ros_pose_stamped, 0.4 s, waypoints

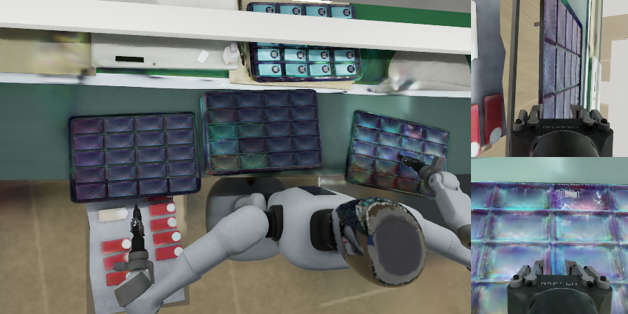R 237 -677 31, 46 -10 -88, -19 -98 1, 36. L 12 600 63, 90 10 -42, 42 5 91, 50. Camera 124 387 1376, 8 -16 -98, -1 -99 15
right_pose: {position: {x: 0.2367, y: -0.6766, z: 0.0306}, orientation: {x: 0.966, y: -0.093, z: 0.239, w: 0.029}}
right_gripper: {position: 0.0356}
left_pose: {position: {x: 0.0119, y: 0.6000, z: 0.0626}, orientation: {x: 0.561, y: 0.631, z: 0.399, w: 0.359}}
left_gripper: {position: 0.0496}

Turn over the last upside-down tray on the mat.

right_pose: {position: {x: 0.2373, y: -0.6751, z: 0.0154}, orientation: {x: 0.967, y: -0.091, z: 0.238, w: 0.027}}
right_gripper: {position: 0.0352}
left_pose: {position: {x: 0.0119, y: 0.6001, z: 0.0627}, orientation: {x: 0.560, y: 0.631, z: 0.399, w: 0.359}}
left_gripper: {position: 0.0500}
